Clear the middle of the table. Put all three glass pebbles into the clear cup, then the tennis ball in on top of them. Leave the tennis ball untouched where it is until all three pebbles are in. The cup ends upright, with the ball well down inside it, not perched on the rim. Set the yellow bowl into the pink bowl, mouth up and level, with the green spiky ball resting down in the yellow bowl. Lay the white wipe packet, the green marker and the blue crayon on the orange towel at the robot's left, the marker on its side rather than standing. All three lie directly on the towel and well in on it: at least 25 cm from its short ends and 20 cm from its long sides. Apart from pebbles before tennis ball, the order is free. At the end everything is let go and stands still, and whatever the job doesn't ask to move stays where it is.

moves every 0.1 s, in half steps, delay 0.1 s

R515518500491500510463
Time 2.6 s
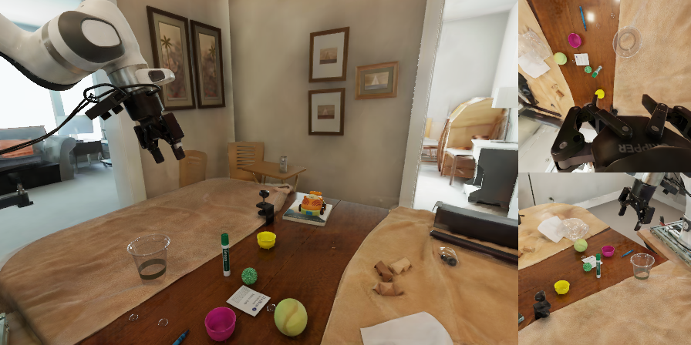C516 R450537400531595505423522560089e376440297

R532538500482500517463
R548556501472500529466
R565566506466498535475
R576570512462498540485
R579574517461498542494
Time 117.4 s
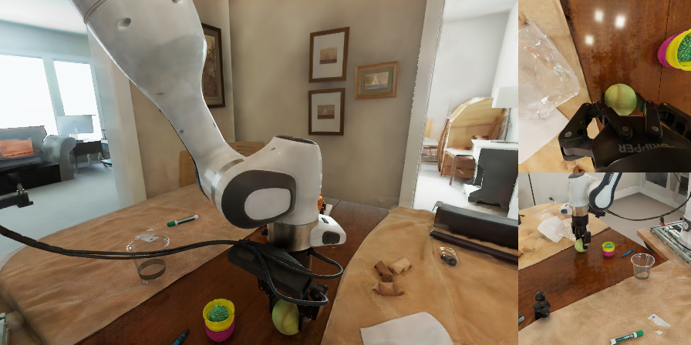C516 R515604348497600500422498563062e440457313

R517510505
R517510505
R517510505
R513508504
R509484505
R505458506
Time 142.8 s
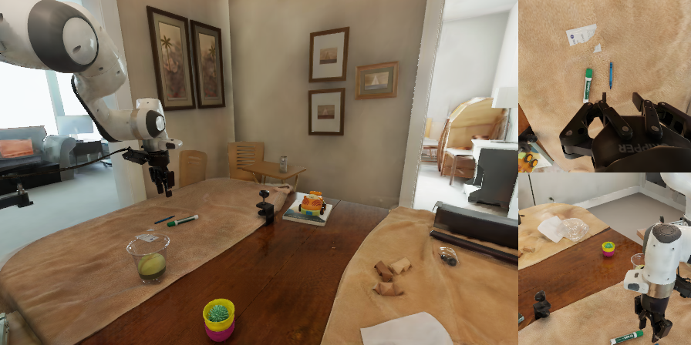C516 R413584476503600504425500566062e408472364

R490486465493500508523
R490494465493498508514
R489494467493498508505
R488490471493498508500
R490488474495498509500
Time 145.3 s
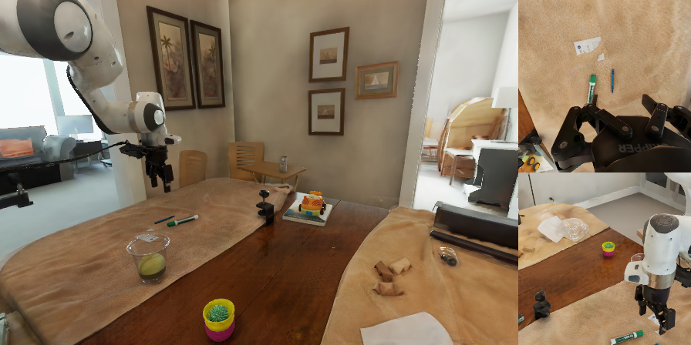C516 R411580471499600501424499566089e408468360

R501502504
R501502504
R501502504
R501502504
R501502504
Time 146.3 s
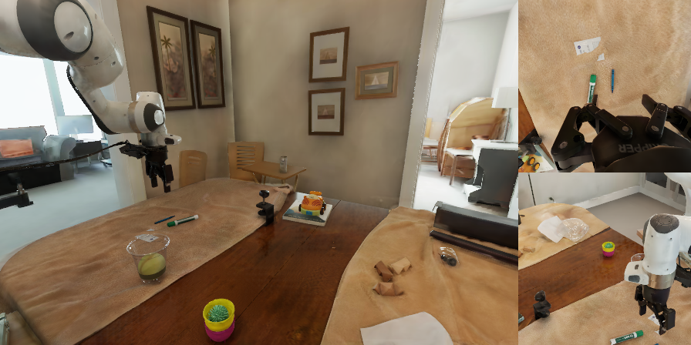C516 R411580471499600501424499566089e408468360

R501502504
R501502504
R501502504
R501502504
done
